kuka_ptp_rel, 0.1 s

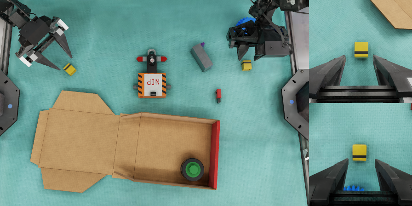R joints -49 6 43 17 59 -152, 142 -281 38, -36 -1 -93, -3 100 1, 41. L joints 66 10 53 -54 57 151, 132 257 33, -46 -54 -71, -75 66 -2, 43. Camera -160 13 786, 22 -2 -98, -1 -100 2

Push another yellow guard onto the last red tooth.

R: PTP_REL {A1 0.06, A2 0.47, A3 0.22, A4 0.16, A5 -0.67, A6 -0.20}
R: GRIP(42.4)
L: PTP_REL {A1 -0.35, A2 0.52, A3 0.01, A4 -0.54, A5 -0.41, A6 0.41}
L: GRIP(44.1)
